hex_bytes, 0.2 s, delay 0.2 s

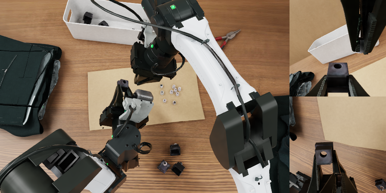R -29 739 386, -46 88 -13, 89 46 -1, 7. L -70 775 375, -7 9 99, 86 51 2, 24. Camera 910, -2 91 42, 100 2 0

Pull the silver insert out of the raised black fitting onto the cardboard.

80E970840695819799FFF82B7858E47AF7AB783FFF
